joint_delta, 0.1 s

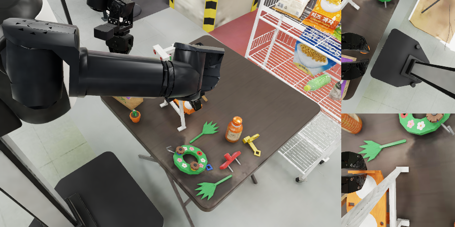R joints -74 -25 112 -65 37 -21 43, 505 -141 -59, 18 1 -98, 14 99 4, 6. L joints -83 44 -102 -120 6 12 -75, 267 56 126, -32 -13 -94, -43 90 2, 18. Camera -38 -644 820, 39 49 -78, 78 -63 0

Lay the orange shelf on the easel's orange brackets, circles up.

R503503501505501500496494 L500500500500500500500501
